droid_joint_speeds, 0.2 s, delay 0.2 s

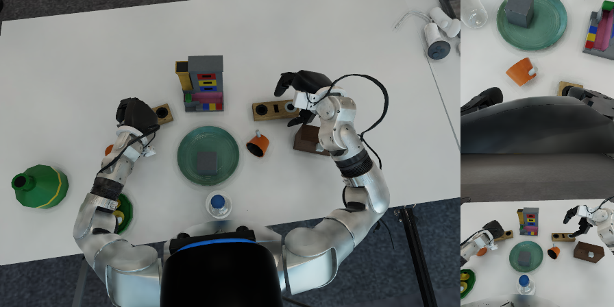R joints -35 -61 20 -10 -7 35 42, 332 -172 160, -13 56 -82, 98 21 -1, 71, tips -28 41 122, -28 125 123, -53 48 55. L joints -26 45 -34 12 93 -8 -9, 388 234 56, 33 60 -73, 70 -67 -23, 16, tips 23 69 120, 27 103 117, 58 47 55. Camera 61 -17 725, 29 -3 -96, -10 -100 0

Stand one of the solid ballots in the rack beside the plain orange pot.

[0.00, 0.00, 0.00, 0.00, 0.00, 0.00, 0.00, 0.19, 0.000, 0.000, 0.000, 0.000, 0.000, 0.000, 0.000, 0.000, 0.000, 0.04, 0.05, 0.21, 0.16, -0.39, -0.10, 0.36, 0.93, 0.000, 0.000, 0.000, 0.000, 0.000, 0.000, 0.000, 0.000, 0.000]
